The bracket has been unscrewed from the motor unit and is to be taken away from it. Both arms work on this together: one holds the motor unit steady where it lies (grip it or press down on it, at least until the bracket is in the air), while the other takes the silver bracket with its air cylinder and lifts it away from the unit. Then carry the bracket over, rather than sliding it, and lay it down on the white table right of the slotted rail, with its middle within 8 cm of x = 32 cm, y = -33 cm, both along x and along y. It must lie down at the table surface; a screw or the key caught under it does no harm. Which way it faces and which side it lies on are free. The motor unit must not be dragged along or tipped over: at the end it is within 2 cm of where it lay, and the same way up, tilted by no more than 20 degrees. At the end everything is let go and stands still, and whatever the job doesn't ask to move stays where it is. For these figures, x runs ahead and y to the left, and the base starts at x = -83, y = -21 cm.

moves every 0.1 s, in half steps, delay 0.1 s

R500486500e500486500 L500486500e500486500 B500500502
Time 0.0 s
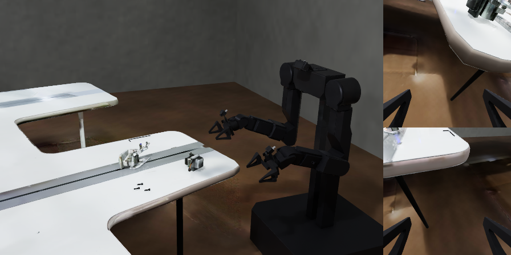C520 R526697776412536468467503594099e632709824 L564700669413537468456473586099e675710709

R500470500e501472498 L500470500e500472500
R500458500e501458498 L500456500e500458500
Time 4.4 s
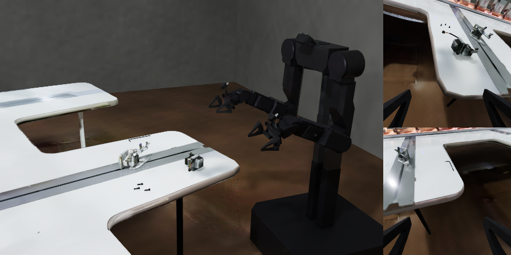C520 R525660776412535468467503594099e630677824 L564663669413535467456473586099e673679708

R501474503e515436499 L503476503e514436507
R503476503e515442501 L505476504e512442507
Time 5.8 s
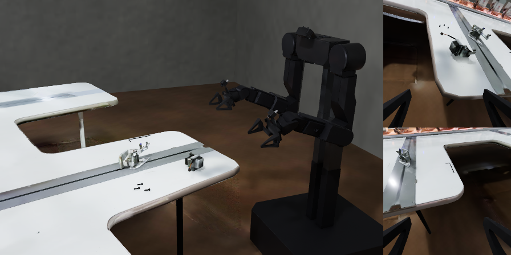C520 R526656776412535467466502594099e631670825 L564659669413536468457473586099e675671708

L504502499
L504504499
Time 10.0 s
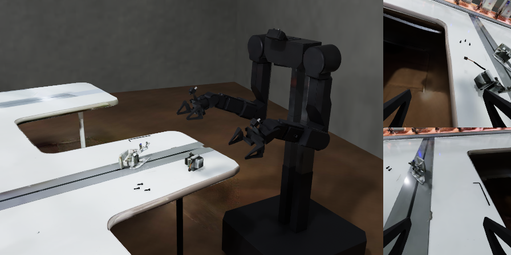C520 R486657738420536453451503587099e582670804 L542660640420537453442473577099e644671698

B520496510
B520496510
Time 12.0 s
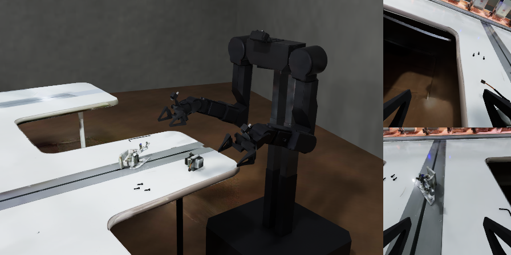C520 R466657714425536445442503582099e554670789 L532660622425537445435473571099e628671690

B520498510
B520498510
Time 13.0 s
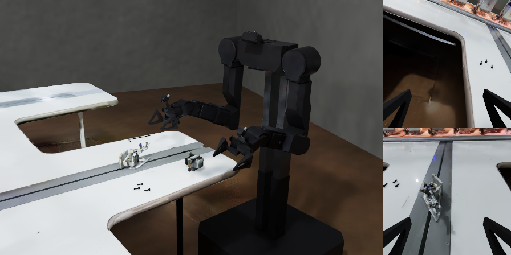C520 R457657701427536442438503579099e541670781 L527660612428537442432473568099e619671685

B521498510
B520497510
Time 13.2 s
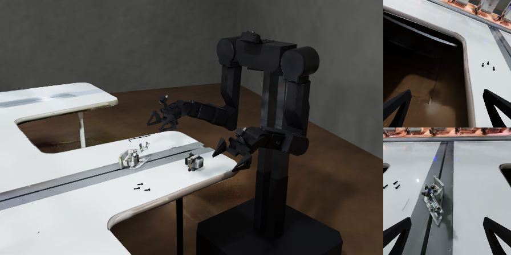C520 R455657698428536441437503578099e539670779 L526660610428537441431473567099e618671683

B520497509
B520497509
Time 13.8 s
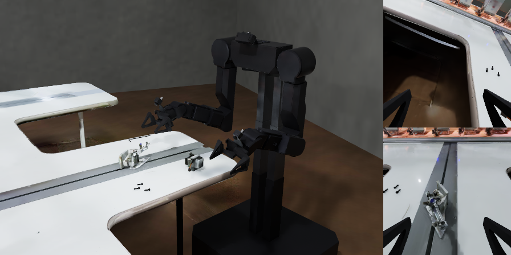C520 R450657692429536439436503576099e532670774 L524660605430537439429473565099e614671681

hold
hold
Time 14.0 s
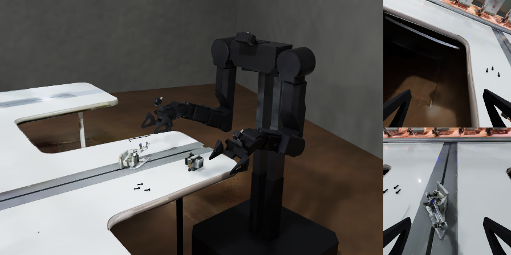C520 R450657691429536439436503576099e532670774 L524660605430537439429473565099e613671681

R497498497503498497500 L496498507498504499460
R495498496506496492500 L496498515500508497460
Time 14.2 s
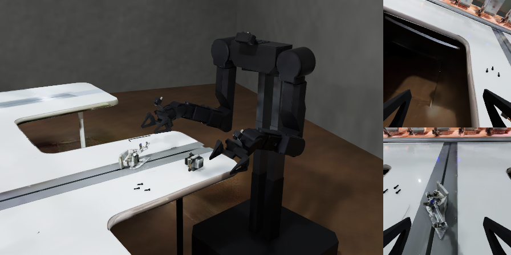C520 R450657691430537439436503576099e532670774 L524660605430537439429473565092e614671681

R488490487513492485500 L492500535500520494460
R479480482517486480500 L490494549495530493460e547490466
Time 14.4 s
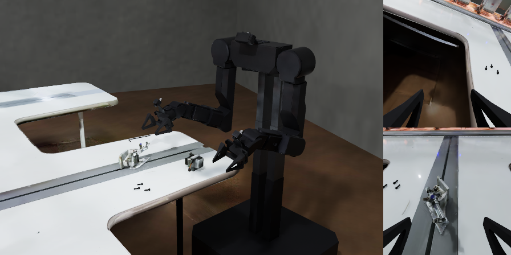C520 R451659691433544440435503576099e530670773 L523661607428539443431473568057e615671680

R467474477522482480500 L488490563491538489460e557486457
R466484479531482476500 L482490574490546487467
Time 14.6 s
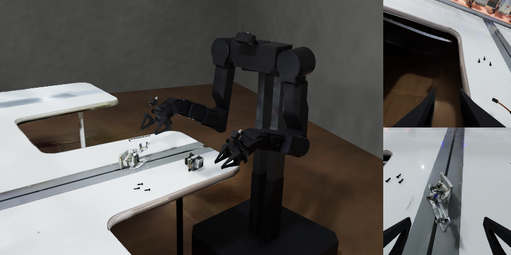C520 R450658690441554440431504572099e523669771 L522662612423541450438475575023e619671678

R465486476532482475500 L480488580491546489486
R471486470532480475500 L481488578489544491500
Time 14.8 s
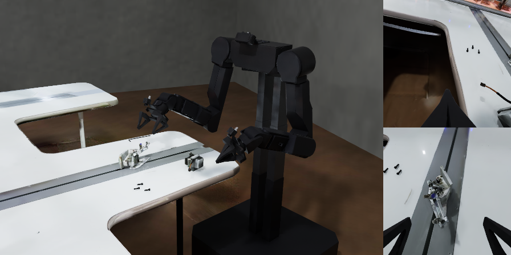C520 R447657689450566444427503568099e513667768 L521662620418543462450480584000e624670674

R470492467533478476500 L484492581489546491500
R470498464536478476500e343404512 L481492581488546492500
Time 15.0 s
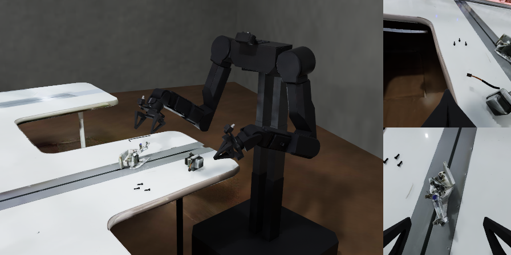C520 R445656686461577449422503563099e503663765 L519662627415545474464484592000e627668670

R468502460538480477500e302346542 L482494580486546491500
R458508475550476487500 L480490580486546491500
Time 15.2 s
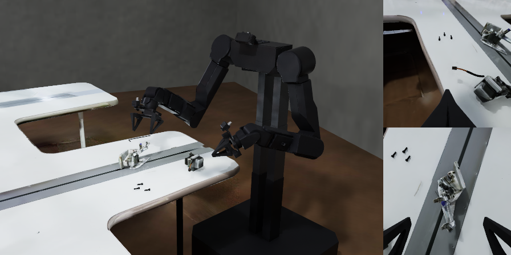C520 R445656680475585453418507557099e488653765 L518663635413548486478488597000e629667666

R461514462546478486500 L480486573487544494500
R474522441541480482500e404364424 L474478565486540501500
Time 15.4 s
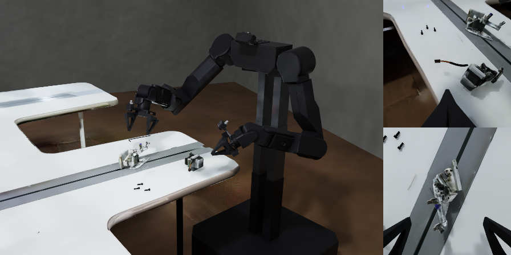C520 R441656678483592465414503550099e470637766 L517664644414552499493491599000e630666662

R476528448537484487500e435388419 L479480550486532501500
R468520460532490493500 L484486544490528499500
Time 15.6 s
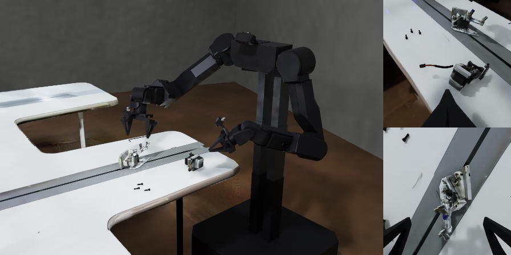C520 R440658671491597476410503543099e462625759 L516663650415552507506495600000e629665658

R481516473521494491500 L487486528493520499500
R496514473512496495500 L487488515494512500500
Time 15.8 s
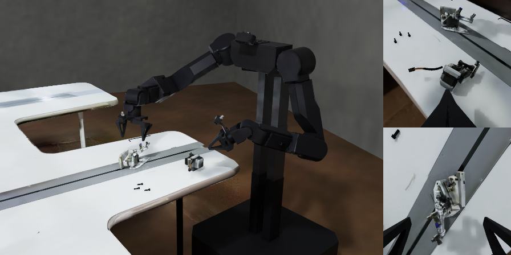C520 R437660668494599485409501540099e459618753 L515663654416553513514497599000e628665656

R498506490505498497500e490470481 L489488507496506502500
R498500496e491474492 L492490503
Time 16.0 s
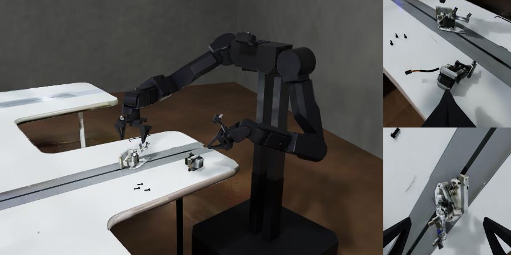C520 R437661666496599487408502539099e458616749 L515663655417553515516498599000e628665655

R492494501 L493488499
R492494503 L493488499
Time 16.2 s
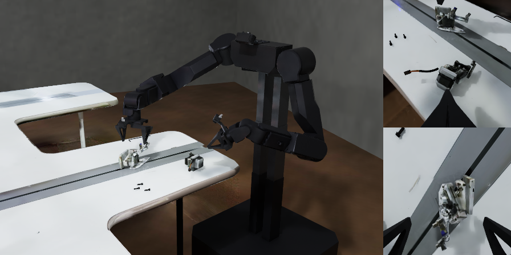C520 R438662665497599488407502537099e458615748 L515663656417553515516498599000e628665655

R492494503 L493490499
R492494503 L493490499
R492494503 L493490499
R493496502 L493488499
R493494502 L493490499
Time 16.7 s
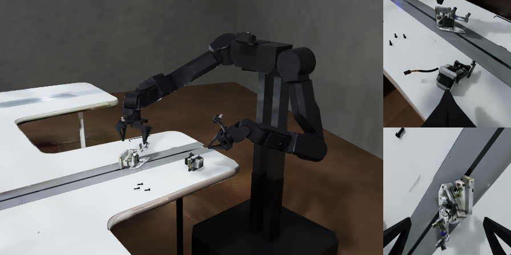C520 R438661665497599488407502538099e458615748 L515663656417553515517498599000e628665655

R495496503 L494492498
R495496503 L496492499
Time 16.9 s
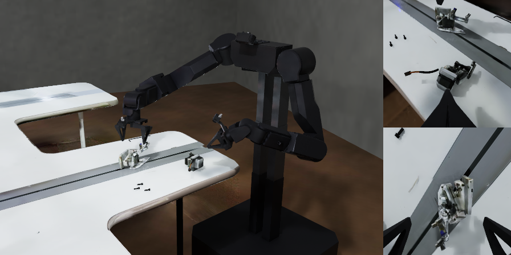C520 R438661665497599488407502538099e458614748 L514662656417553515517498599000e627665654

R495496503 L496492499
R495496503 L494492500
R495496503 L496492499
R495496503 L494492500
R495496503 L496492499
R497498503 L496492499
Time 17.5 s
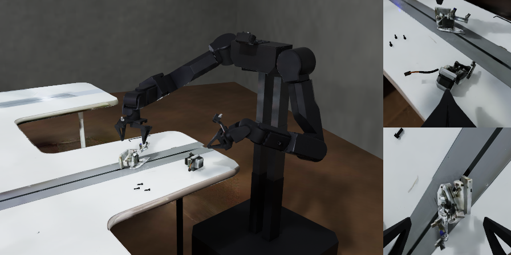C520 R437661665497599488407501538099e457614748 L514662656417553515517498599000e627665654

L496492499
L496492499
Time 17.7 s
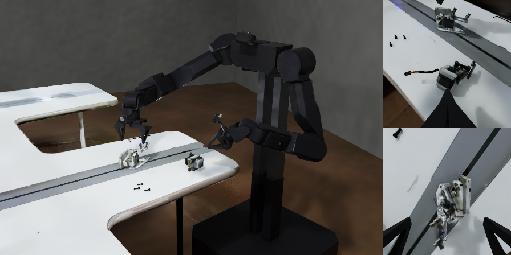C520 R437661665496599488408501538099e457614748 L514662656417553515517498599000e627665654

L496492499
L496494499
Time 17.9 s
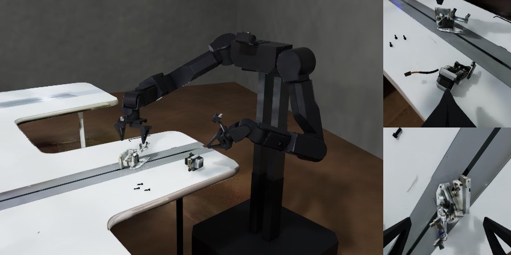C520 R437661665496599488408501538099e457614748 L514662656417553515517499599000e627665654

hold
hold
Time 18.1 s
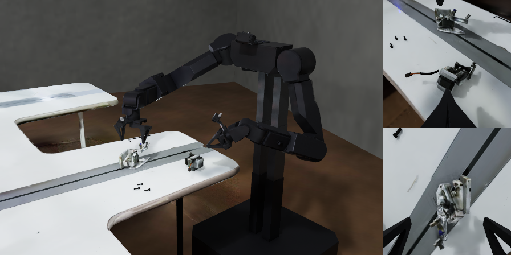C520 R437661665497599488408501538099e457614748 L514662655416553515517499598000e627664654

hold
R490500502 L487502502
R479502506 L477508502
R476532506 L455522506
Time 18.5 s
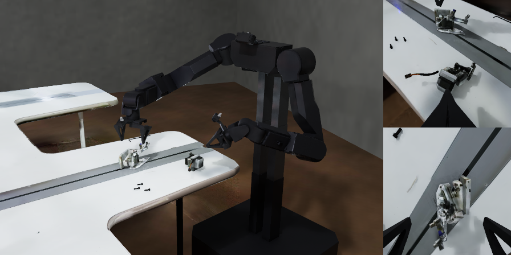C520 R436662665497599488407502538099e457614748 L513662655416553515518500598000e626665653

R480558502e496486489 L436534511
R493572502e499490483 L447542516
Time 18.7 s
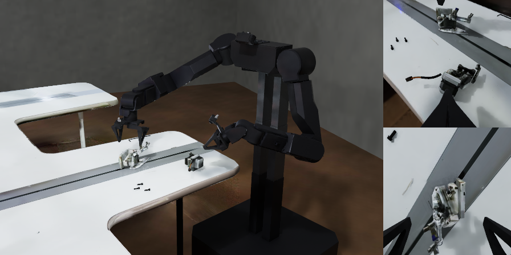C520 R434664665497599486408502538099e457613748 L509664655416553514517502598000e623665653

R495564506509500502500 L471548509
R496542499 L495550503
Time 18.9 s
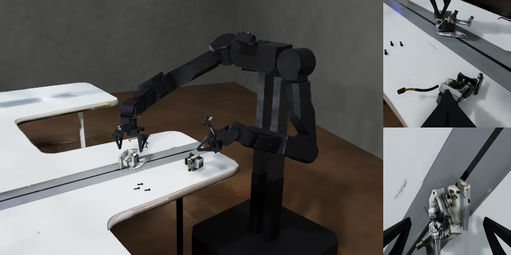C520 R433672666497599488408502538099e457612747 L504667657416551515518501598000e618666654

R504540495 L503550503
R513538490 L507542504
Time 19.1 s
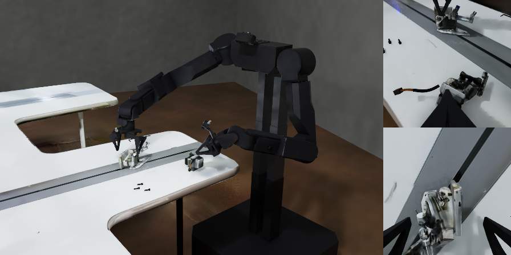C520 R430674667496599488408501540099e457613746 L503670656415551515518501598000e618666654

R518540491e504500483 L510540506
R518532497503498497460e502498488 L512532508
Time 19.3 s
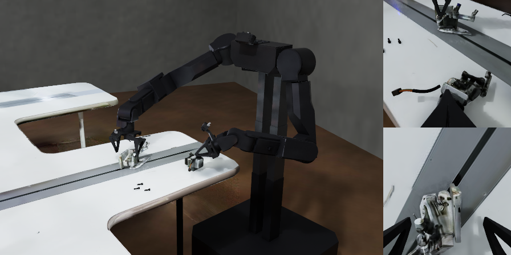C520 R430676666495599487408501540099e457613745 L502672656415550514518502598000e618666654

R513518500504498498460 L513526506502500494500
R505500494500498500460 L513526506502500494500
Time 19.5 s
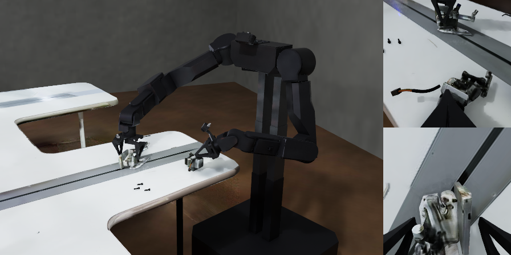C520 R432680667497599489408501539076e457613745 L502672656414550515518502598000e619666655

R504498493500500500460 L513526506502500494500
R505498494500500500460 L513526506504500493500
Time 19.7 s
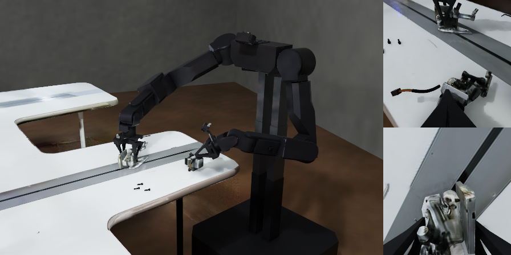C520 R432680667496599489408501539060e457613745 L502672656414549515518502598000e619666654

R506498492500498500460 L513526506502500491500
R506498492498498499460 L513526506502500491500
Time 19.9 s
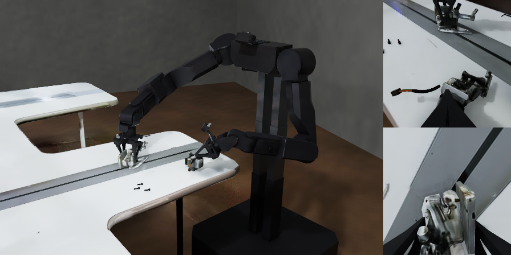C520 R432680667496599489408501539059e457613745 L502672656414549515518502598000e619666654

R505498491 L513526506504500493500
R504498493 L513526506504500493500
R504498493 L513526506502500491500
R505498494 L513526506502500491500
R505498494 L512526508504500493500
R504498493 L512526508504500493500
R506498492 L513526506504500493500
R504498493 L513526506504500493500
R505498491 L513526506504500493500
R504498493 L512526505504500493500
R505498494 L513526506502500491500
R505498494 L512526505501498493500
R505498491 L510526506502498494500
R498484493 L512526508504500493500
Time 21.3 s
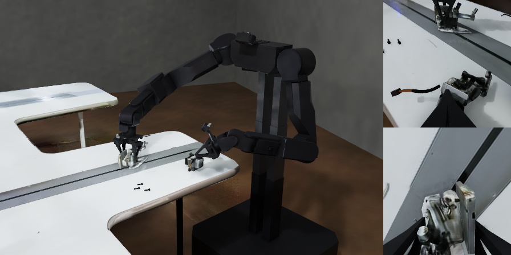C520 R432680667496599489408501539059e457613744 L502672656414549515518502598000e619666654

R493470496 L512526508504500493500
R483442496 L512526505504500493500
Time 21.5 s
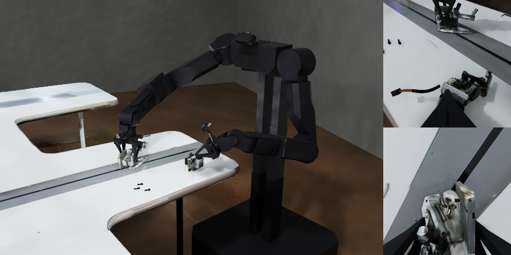C520 R432680667497599490408501539059e457613744 L502672656414549515518502598000e619666654

R475416492 L512526505502500491500
R461398493493500505490 L512526505502500491500
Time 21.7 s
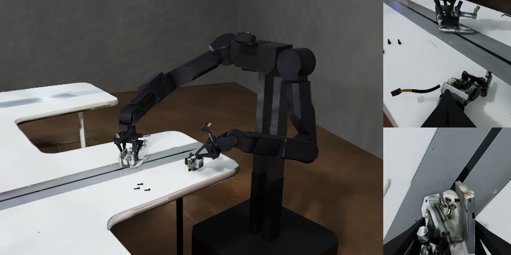C520 R432678668499600492408502539059e457611745 L502672656414549515518502598000e619666654

R461394493492500506490e480432512 L512526505504500493500
R472416492492498503490e482438509 L512526505504500493500
